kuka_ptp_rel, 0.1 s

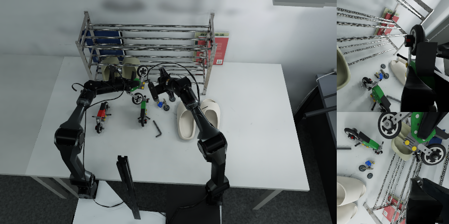R joints 29 103 -110 9 55 -96, 424 -26 319, 61 45 -65, 55 35 76, 16. L joints -4 98 -81 -75 53 57, 436 94 288, 47 -81 -35, -63 -58 52, 23. Camera -349 -123 1351, 51 4 -86, 6 -100 -1

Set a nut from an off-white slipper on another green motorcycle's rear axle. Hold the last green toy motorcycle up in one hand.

R: PTP_REL {A1 0.10, A2 0.34, A3 -1.02, A4 1.43, A5 -0.82, A6 -3.75}
R: GRIP(0.0)
L: GRIP(0.0)
